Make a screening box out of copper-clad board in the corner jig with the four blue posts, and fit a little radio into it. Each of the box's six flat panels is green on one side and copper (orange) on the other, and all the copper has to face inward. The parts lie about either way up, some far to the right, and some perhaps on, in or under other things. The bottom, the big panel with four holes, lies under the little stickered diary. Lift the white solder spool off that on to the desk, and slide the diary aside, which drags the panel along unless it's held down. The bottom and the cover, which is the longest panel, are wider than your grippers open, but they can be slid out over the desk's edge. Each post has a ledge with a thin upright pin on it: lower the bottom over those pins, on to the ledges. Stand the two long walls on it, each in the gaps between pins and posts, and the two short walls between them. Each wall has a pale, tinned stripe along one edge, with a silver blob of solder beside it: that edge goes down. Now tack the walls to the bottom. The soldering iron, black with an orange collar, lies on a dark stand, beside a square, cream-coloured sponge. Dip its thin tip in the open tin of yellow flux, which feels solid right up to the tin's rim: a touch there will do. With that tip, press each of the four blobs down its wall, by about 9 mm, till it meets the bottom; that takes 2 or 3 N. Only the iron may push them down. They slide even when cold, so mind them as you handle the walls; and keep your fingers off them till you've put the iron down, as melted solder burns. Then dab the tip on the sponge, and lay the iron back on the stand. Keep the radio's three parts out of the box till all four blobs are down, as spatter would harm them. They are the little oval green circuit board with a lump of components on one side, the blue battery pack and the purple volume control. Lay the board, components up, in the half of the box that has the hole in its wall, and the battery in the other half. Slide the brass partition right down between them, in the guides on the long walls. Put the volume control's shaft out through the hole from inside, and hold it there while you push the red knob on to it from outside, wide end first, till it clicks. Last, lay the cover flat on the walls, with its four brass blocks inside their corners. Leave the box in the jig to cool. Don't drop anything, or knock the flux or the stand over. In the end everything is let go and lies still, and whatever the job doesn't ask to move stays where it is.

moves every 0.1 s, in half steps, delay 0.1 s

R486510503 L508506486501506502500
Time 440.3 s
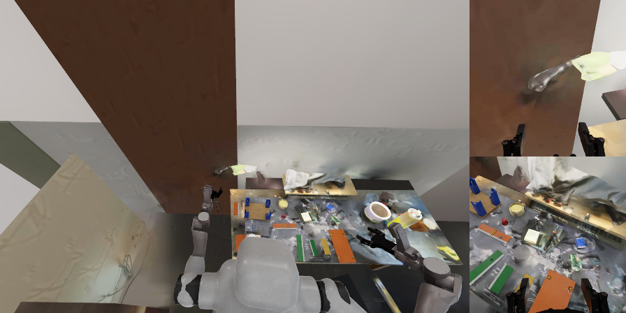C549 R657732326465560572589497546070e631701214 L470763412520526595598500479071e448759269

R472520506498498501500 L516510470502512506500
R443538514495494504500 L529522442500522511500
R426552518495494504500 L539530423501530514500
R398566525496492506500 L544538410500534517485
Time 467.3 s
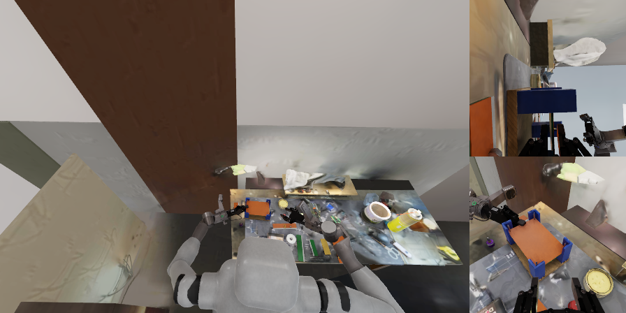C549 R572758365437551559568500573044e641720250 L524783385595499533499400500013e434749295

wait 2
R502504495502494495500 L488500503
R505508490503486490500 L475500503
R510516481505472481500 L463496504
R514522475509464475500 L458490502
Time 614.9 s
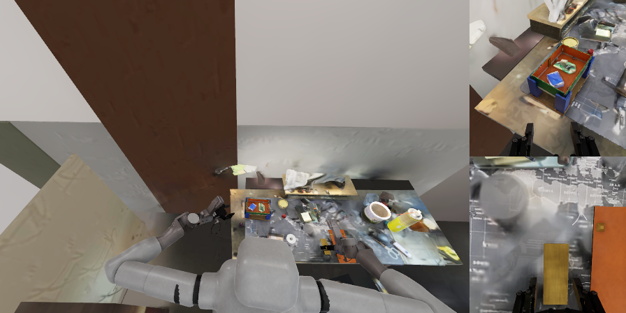C549 R635795325499597525600500502048e648679247 L496758369575550543550500413050e392698285

R503512497
R501510497
R501506497497500499460
R501504497498500501460
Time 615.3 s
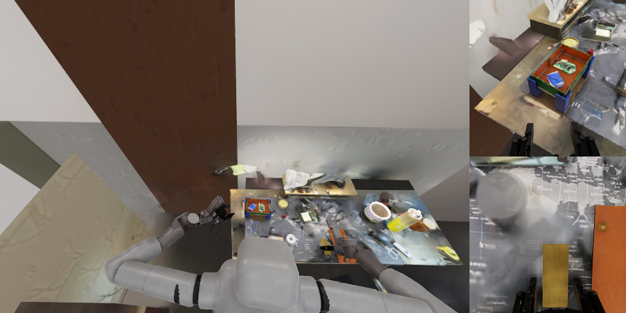C549 R635796325500597525600500502037e648680248 L496758369575550543550500413050e392698285

R499504496498500501463
R501504497500500500466
R501504497499500498466
R500504496499500498466
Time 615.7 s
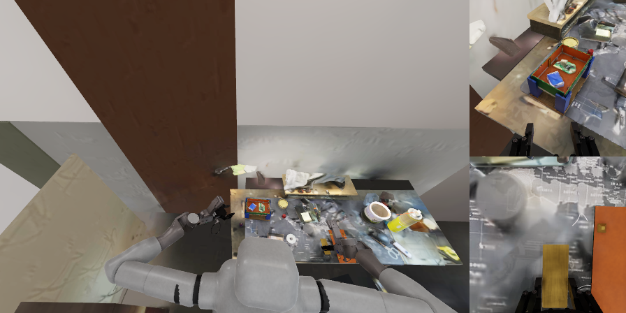C549 R635796325500597525600500502035e648680248 L496758369575550543550500413050e392698285

R499504496
R498504494
R498504494
R498504494
R498504494
R498504494
R499504496
R499504496
R499504496
R499504496
R499504496
R499504496
R499504496
R499488496 L513492506499502498500
R499472496 L525486509498506494500
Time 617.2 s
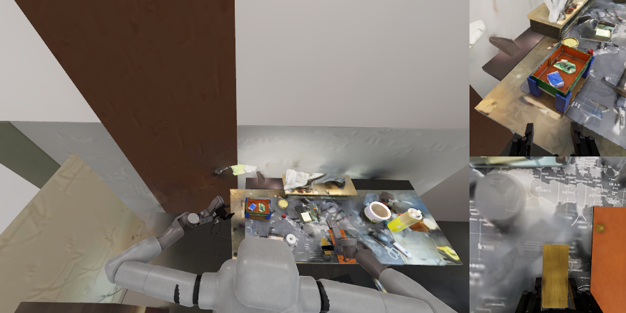C549 R635796324500597524600500502035e648679247 L497758369575550543550499413050e393699287

R495452504501498502490 L552474518498512490492
R494440517507498502490 L567470523497514486492
R474450534515494505490 L582462528496518484483
R458462546521488509490 L585462531495520483487
